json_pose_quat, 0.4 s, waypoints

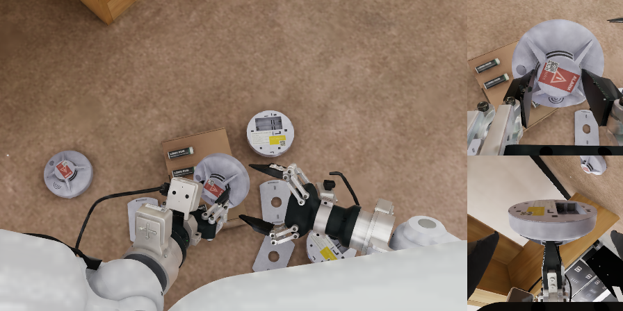R 337 -18 225, 49 85 -17, -67 25 -70, 97. L 345 30 237, 56 -46 -69, -49 -85 17, 46. Camera 102 37 1192, 30 -5 -95, -16 -99 0
{"right": {"position": [0.337, -0.018, 0.225], "rotation": [0.637, -0.608, 0.467, 0.083], "gripper": 0.097}, "left": {"position": [0.345, 0.030, 0.237], "rotation": [0.175, 0.896, -0.205, 0.352], "gripper": 0.046}}

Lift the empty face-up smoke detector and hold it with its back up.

{"right": {"position": [0.339, -0.020, 0.225], "rotation": [0.637, -0.608, 0.468, 0.082], "gripper": 0.098}, "left": {"position": [0.345, 0.029, 0.237], "rotation": [0.176, 0.896, -0.205, 0.353], "gripper": 0.001}}
